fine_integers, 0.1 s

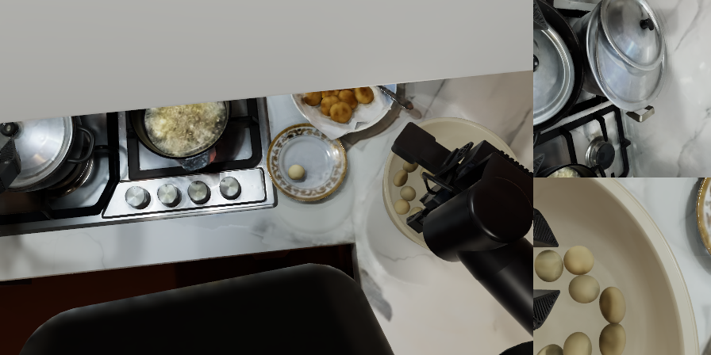R 225 -331 33, -7 7 -99, 70 -71 -10, 41. L 377 340 259, 79 -20 -57, -25 -97 0, 103. Camera 142 -36 874, 21 -2 -98, -10 -99 0
22539,-33132,3303,-28201,-11619,652,4105,37724,33971,25860,26677,-3427,13912,10300

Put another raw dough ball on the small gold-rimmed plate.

22456,-33031,2883,-28168,-11619,668,4124,37724,33971,25860,26677,-3427,13912,10300
